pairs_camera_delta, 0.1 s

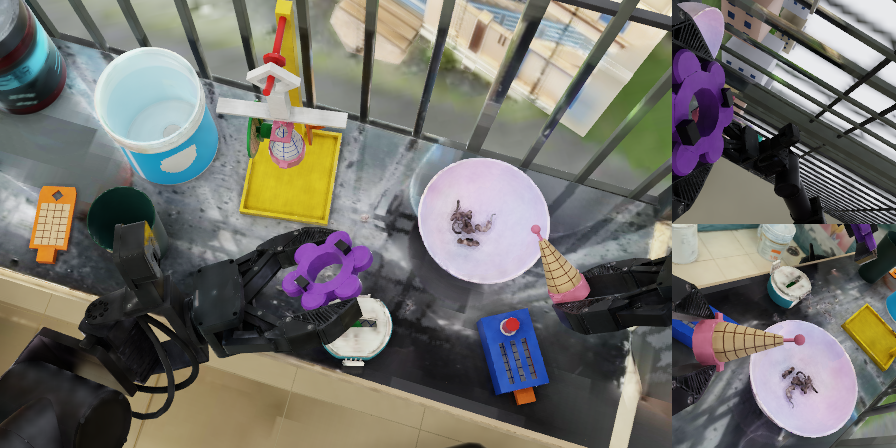R 253 82 798, -64 20 74, 57 -53 63, 39. L 19 47 744, 96 -28 -7, 14 68 -72, 86. Camera 891, 0 -29 -96

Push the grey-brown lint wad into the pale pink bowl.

R: position x=+14 y=+12 z=-2 rotation rx=-5.5 ry=+7.1 rz=-0.6 grip=-39 | L: position x=+0 y=+0 z=+0 grip=-41
